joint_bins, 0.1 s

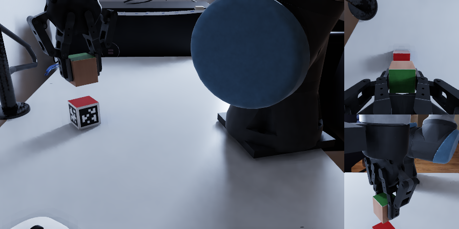R joints -225 -109 144 -124 -90 22, 294 -107 104, 0 0 -100, -92 -39 0, 36. Camera 280 412 248, -23 -88 -42, -97 26 0

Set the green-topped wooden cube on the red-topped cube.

127 133 130 121 128 127 1
